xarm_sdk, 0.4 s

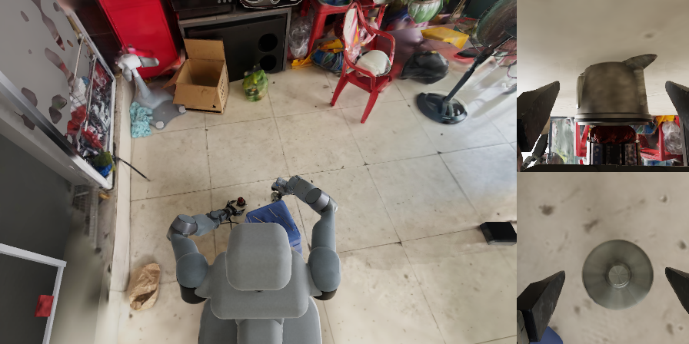R 598 -109 64, 17 36 -92, 90 -43 -1, 86. L 558 123 18, 59 -54 -61, 68 74 1, 86. Camera -103 -7 1639, 49 0 -87, -1 -100 -1
right.set_servo_cartesian([598.1, -108.7, 64.4, -179.7, -23.1, 64.2])
right.set_gripper_position(718)
left.set_servo_cartesian([558.0, 123.5, 18.1, 179.5, 52.7, 137.0])
left.set_gripper_position(720)

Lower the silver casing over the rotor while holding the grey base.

right.set_servo_cartesian([599.1, -108.7, 63.5, -179.7, -23.2, 64.2])
right.set_gripper_position(719)
left.set_servo_cartesian([559.8, 121.0, 17.3, 179.7, 52.8, 137.3])
left.set_gripper_position(721)
